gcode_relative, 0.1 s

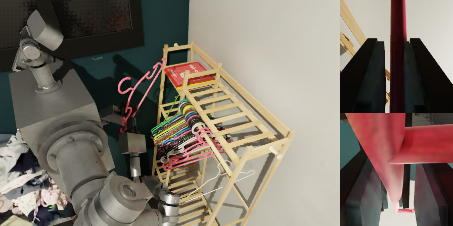R 250 87 296, 35 76 55, -62 -25 74, 15. L 287 112 330, 67 -57 48, -65 -14 75, 8. Camera 20 -580 955, 41 62 -67, 83 -55 0

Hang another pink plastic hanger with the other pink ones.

T1 G91 G1 X0.5 Y-0.1 Z-0.2 A0.0 B0.0 C0.0 S0.0
T2 G91 G1 X0.2 Y0.2 Z-0.4 A0.0 B0.0 C0.0 S0.0
